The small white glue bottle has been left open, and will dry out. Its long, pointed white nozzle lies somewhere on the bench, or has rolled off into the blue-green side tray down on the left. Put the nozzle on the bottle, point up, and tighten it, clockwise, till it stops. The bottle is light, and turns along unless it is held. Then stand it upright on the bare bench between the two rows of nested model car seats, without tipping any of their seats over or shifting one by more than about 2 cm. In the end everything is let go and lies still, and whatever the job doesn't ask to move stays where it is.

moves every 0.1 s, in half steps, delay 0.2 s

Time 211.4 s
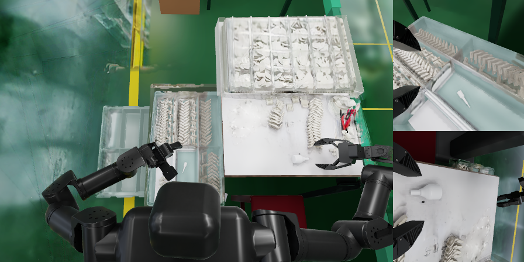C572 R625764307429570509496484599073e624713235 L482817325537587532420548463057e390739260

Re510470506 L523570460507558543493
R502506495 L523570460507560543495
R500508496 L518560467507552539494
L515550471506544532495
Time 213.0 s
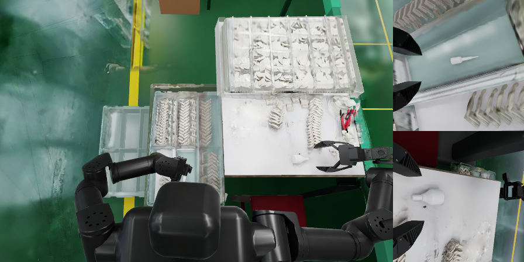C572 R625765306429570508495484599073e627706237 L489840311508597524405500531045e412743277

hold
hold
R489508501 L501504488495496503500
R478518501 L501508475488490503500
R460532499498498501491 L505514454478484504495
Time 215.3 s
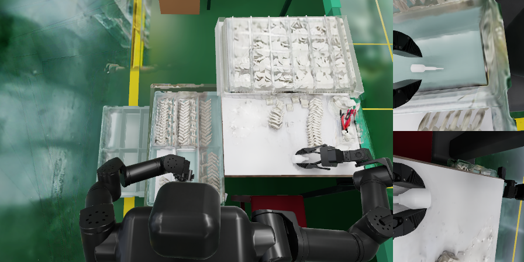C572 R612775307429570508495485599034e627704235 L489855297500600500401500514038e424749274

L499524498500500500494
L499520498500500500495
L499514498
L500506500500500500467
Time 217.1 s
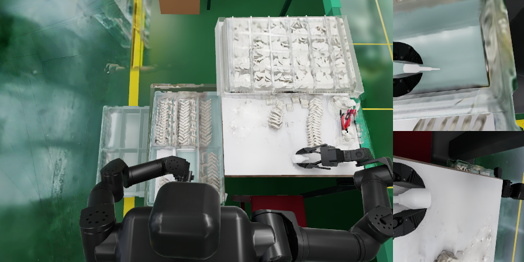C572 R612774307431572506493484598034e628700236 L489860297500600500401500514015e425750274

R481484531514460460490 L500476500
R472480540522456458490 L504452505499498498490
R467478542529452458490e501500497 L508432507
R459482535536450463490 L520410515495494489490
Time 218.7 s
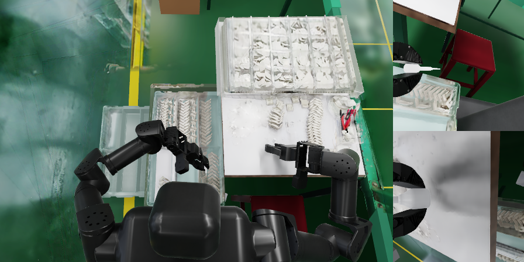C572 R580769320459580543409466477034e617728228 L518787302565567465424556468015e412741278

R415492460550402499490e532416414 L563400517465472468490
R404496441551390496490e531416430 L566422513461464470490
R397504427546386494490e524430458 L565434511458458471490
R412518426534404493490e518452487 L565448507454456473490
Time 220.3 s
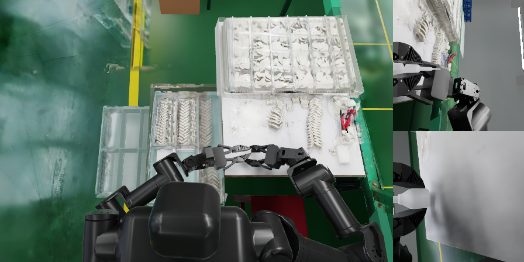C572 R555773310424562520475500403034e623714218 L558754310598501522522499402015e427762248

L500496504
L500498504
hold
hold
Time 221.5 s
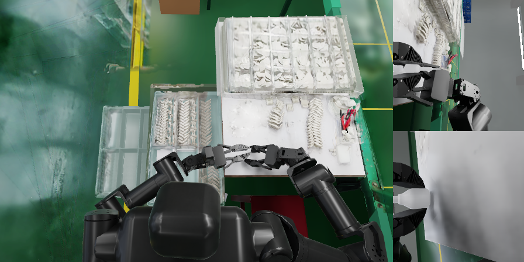C572 R556774310424562520475500403034e623714218 L557754311598501522522500402015e426761249

R500504500 L499510498
R500506500 L501510497
R500506500 L499512498
R500506500 L499512498
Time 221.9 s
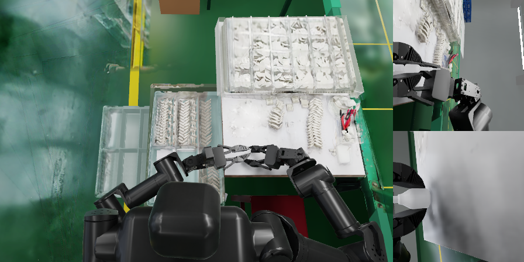C572 R555774310424562520475500403034e623714219 L558756310598501522522500402015e425761251

R502508499 L501510497
R500500500 L500500500
L500500500
hold
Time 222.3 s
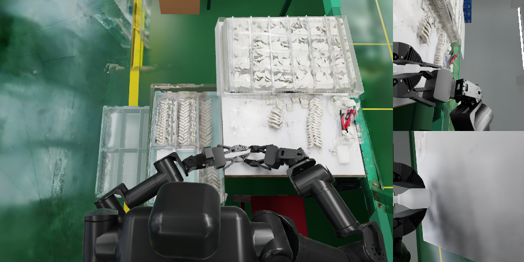C572 R555774311424562520475501403034e623714219 L557757311598501522522500402015e425761251

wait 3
L500502500
L500504500
L500510500
L502514499
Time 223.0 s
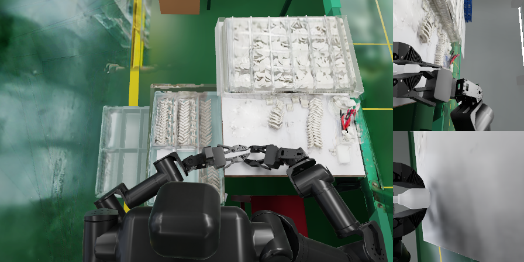C572 R555774310424562520475500403034e623714219 L557757311598501522522500402015e425761251

L501514497
L499516498e493496508
L499518498e491496509
L499514498
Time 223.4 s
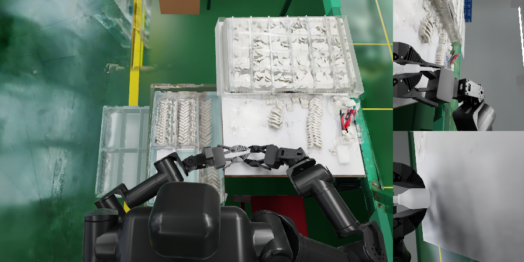C572 R555774311424562520474500403034e623714219 L558759311598500522522499402015e425761251

L500512500
L500512500
L500510500
hold
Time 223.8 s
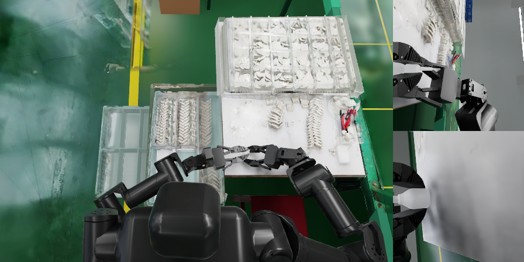C572 R555774310424562520474500403034e623714219 L557762311598501522522500402015e425760252

hold
hold
R500500500501500502522 L500500500500498500526
R500500500501500502522 L500500500500498500526
R500500500500500500520 L501500497500500500522
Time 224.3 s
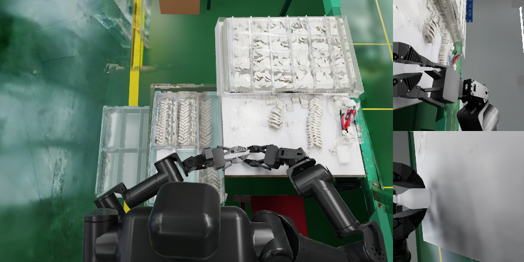C572 R555774311424562520475501403035e623714219 L557762311598501522522500402017e425761252

R498498501500500500509 L501500497500500500509
L492500497500500500506
L484500494e478494506
R498490501 L466502494500500500513e464492499
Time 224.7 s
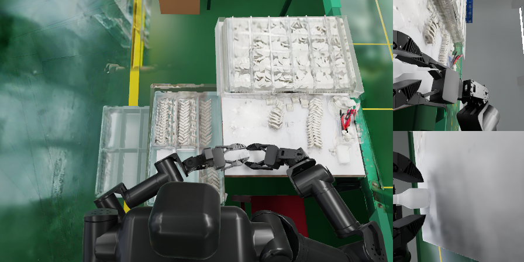C572 R555775310424562520474500403055e623714219 L557762311598501522522500402040e423760251

R498482501 L456500490501500502511
R500470500 L458510491498500510514
R500460500499500498500 L465522492497500517509
R501458502497500488500 L481532498495500527506
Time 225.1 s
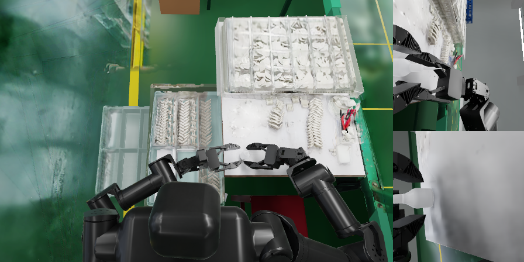C572 R555771310424562520475500403055e624713219 L550763309598504522522499402053e417759251

R501460502495498480500 L492540502493500537500
R498472501493498470495 L498526501497500530500
R499484503490498460495 L500514500499500521500
R498490501490496456492 L502506499498500510500
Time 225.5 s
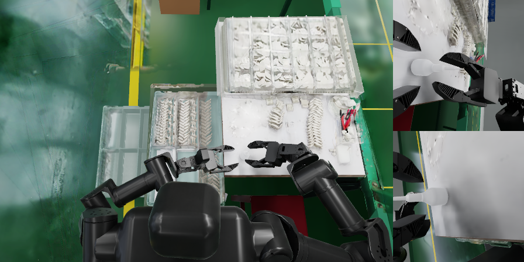C572 R556765310434573517474498404054e626706225 L547771309594526522522500403059e414757254

R498496501489498454494
R499500498489498454491 L511500504
R507500501491496453494 L519502507
R508500503492498455492 L533506509
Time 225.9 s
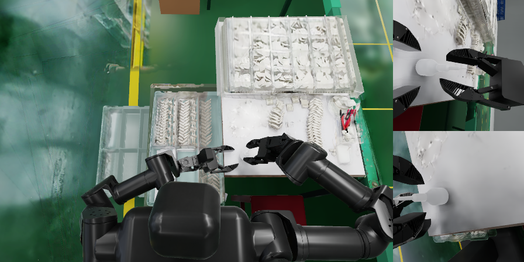C572 R555764310460591509474498403046e625684246 L548772308593530521522500403059e416756257

R504502503491498458494 L543510511
R500502504492498464493 L543508511500500500495
R501504506494498469500 L536508512500500500495
R500504504497498479500 L524506509
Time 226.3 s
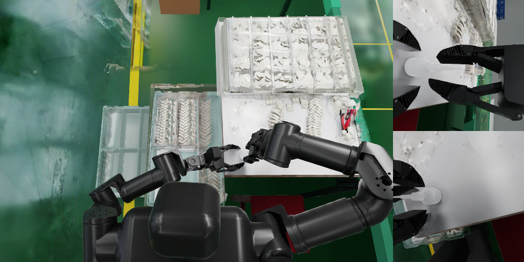C572 R556765310489599502474499403037e613661268 L556773310593530521522500402058e422757259

R499504503499500487500 L515504504
R501502502500500496465 L506502504503500501460
R501500502500500500465 L504498503503500501460
R500500500500500500475 L501500502500500500460
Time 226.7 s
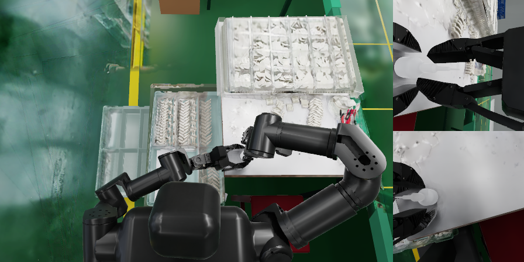C572 R556766310500600501475501403026e604656277 L559774311593530521522500402046e426758260

R500500500500500500487 L501500502500500500466
R500500500500500500487 L499500503500500500466
R498500501500500500487 L499500503500500500466
hold
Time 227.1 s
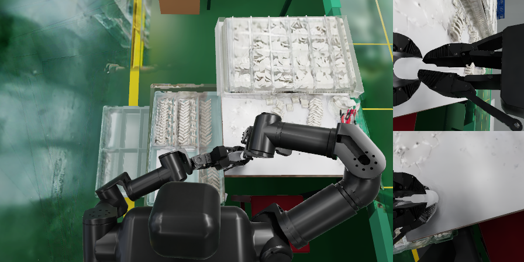C572 R556766310500600501475501403014e604656277 L559774311593530521522500402034e426758260

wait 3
R500500500500512500490
R500500500500524500490
R500500500498532501490
R500504500498536501490
R500508500500536500490
R500506500500538500490
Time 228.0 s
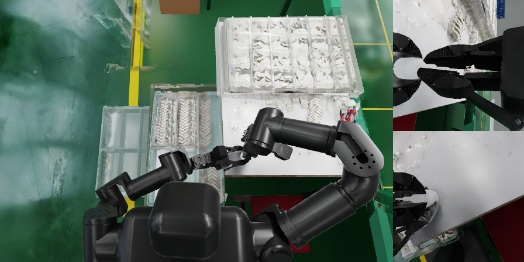C572 R556766311500600501454501411014e604657278 L559774311593530521522500402034e426758260

R501504497498540501490
R501502497498540501490
R502500499498542501490
R501500497498544501490
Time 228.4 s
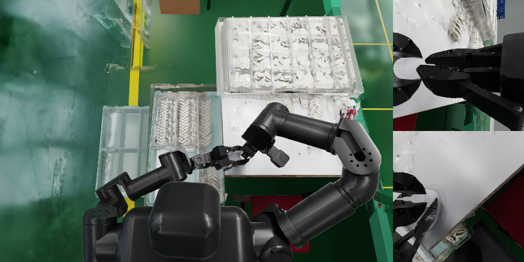C572 R556766311500600502431501428014e603656278 L559774311593530521522500402034e426758260

R501500497500546500490
R501500497500548500490
R500500500500500500490
R500500500500500500490
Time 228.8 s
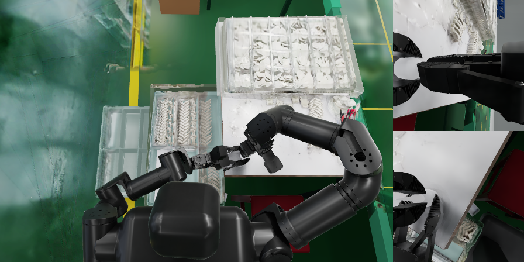C572 R556766311501600501411501455015e604655277 L559774311593530521522500402034e426758260

R500500500499512498490
R502500499500506500490
hold
hold
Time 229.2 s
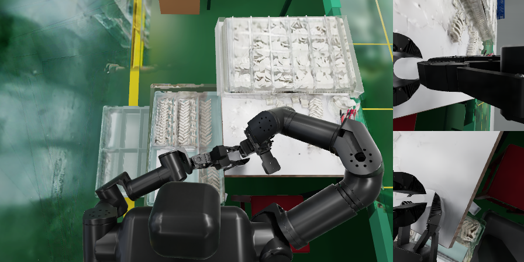C572 R556766311501600501411502455014e604655276 L559774311593530521522500402034e426758260

R500500500500512500490
R500500500500524500490
R500500500501516502490 L501500497500500500526
L501500497500500500526
L501500497500500500523
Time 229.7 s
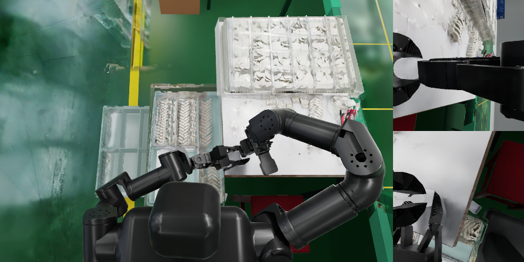C572 R556766311501600502407502464015e604654276 L559774311593530521522500402036e426758260

L500500500500500500510
R502492499 L490498498e485492509
R502482499 L482494495e477492507
R513472509499508498490 L463486496
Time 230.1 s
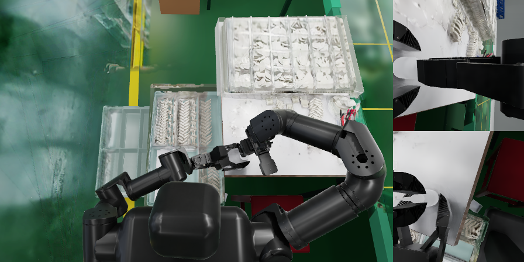C572 R555765311500600502406501465015e605654275 L559774311593530521522500402059e424757260

R525466521499516498490 L449478491
R548462546503532496490 L430468488500498500516
R566460560503544496490 L422456484500500500516
R586464575503556496490 L425450487500500500526
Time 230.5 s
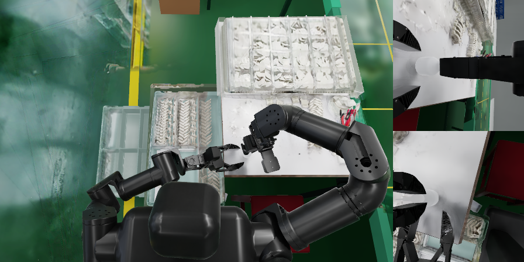C572 R560759314502600501403502476015e605652272 L549770308593530521522500402062e415755259

R598468582503564496490 L432452488502500499518
R608474584504568498490e510512498 L451464490502500499517
R612478582502568499490e511518504 L468478493500500500510
R613492575501570502490 L485488496500500500506
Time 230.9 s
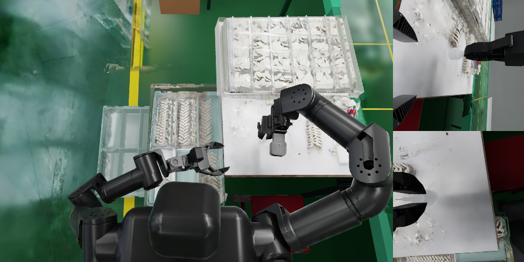C572 R578752330503600501402503520015e606651271 L536761306593530521522500402088e404751256

R615500572501570502490 L494496501
R613514562500568500490
R611524558500568500490
R588538542500554500490
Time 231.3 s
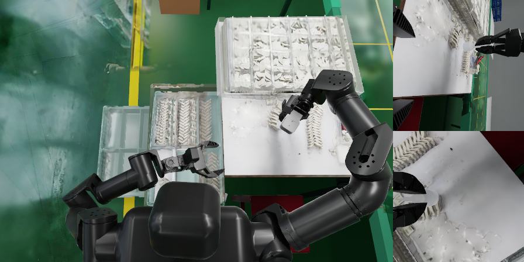C572 R600751345500600501425500566015e607657273 L534759305593530521522500402094e402750256

R572546530499540498490
R540546514497522499490
R522542509499510498490
R505532506e504522505
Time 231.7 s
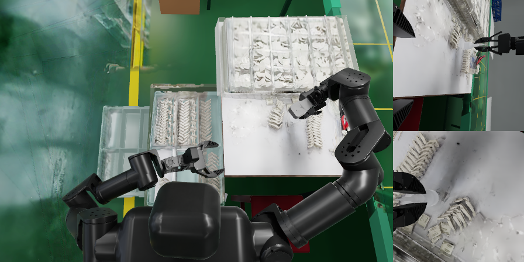C572 R615759351500600500448500586015e607664278 L534759305593530521522500402094e402750256

R501522502e506516499
R498510501
hold
hold
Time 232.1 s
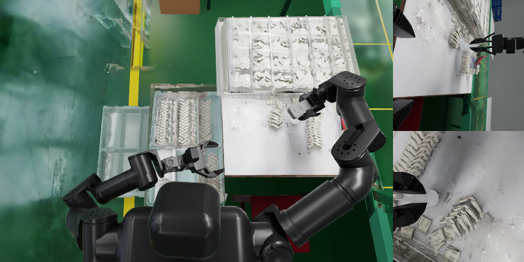C572 R615764352500600500450500586015e608668280 L534759306593530521522500402094e401750256

hold
R500504500
R500506500
R500508500
R500506500
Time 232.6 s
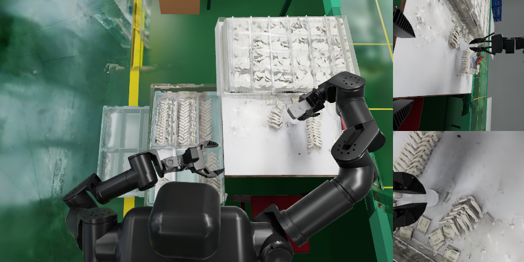C572 R615765352500600500450500586015e608668280 L534759306593530521522500402094e401750256

R501506502
R501506502
R500506500
R500506500
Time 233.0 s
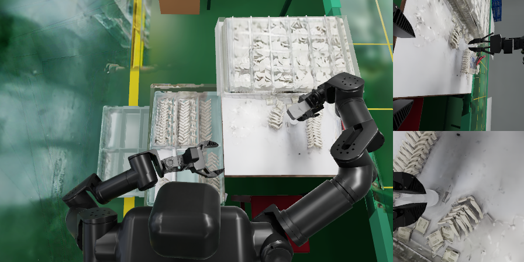C572 R615766352500600500450500586015e608669280 L534759306593530521522500402094e401750256

R500500500
hold
R500498500
hold
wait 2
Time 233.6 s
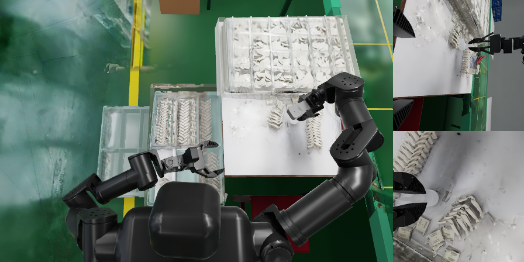C572 R615766352500600500450500586015e608669280 L534759306593530521522500402094e401750256

R500500500500500500526
R500500500500500500526
R500500500500500500522
R500500500500500500509
R500488500
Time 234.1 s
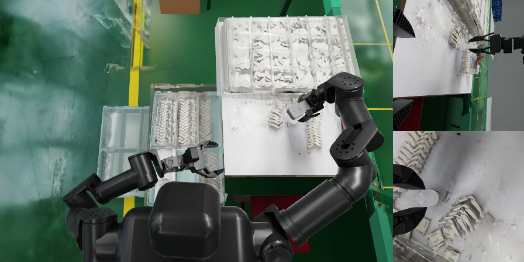C572 R615766352500600500450500586037e608669280 L534759306593530521522500402094e401750256

R500476500
R500454500500500500513
R501438497500500500513
R501430502503500501529
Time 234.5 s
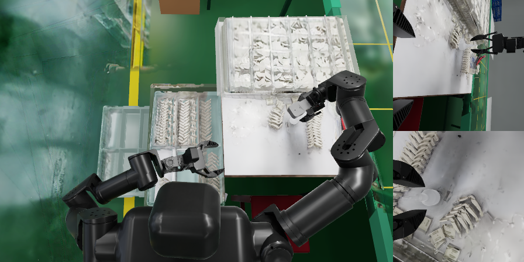C572 R615761352501600499450501586042e608667279 L534759306593530521522500402094e401750256

R501432502503500501523
R500450500500500500530
R500466500500500500520
R500482500500500500512
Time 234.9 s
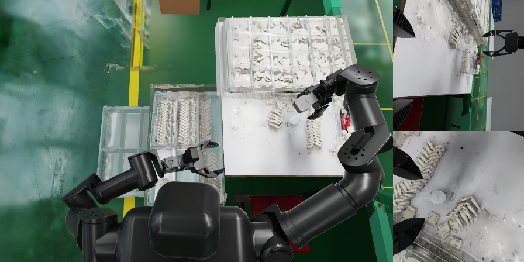C572 R615748352500600500450500586072e608663276 L534759306593530521522500402094e401750256

R501492502502500499505
hold
hold
hold
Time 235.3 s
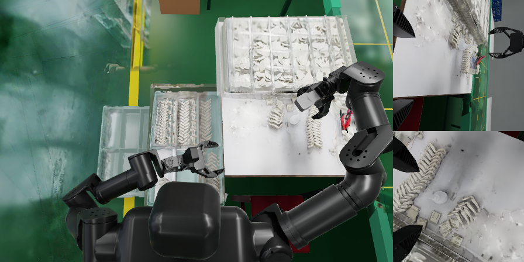C572 R615746353501600500449500586085e608661276 L534759306593530521522500402094e401750256

hold
hold
hold
hold
